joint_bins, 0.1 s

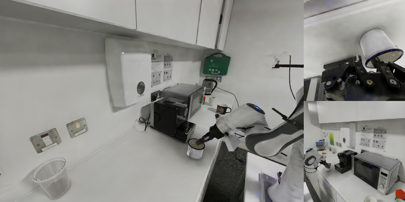R joints 2 -25 16 -173 7 183 24, 428 97 66, 58 6 -82, 15 97 18, 36. Camera 293 702 546, 60 -71 -36, -77 -64 0

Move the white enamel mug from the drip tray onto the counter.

128 126 128 128 128 127 128 106
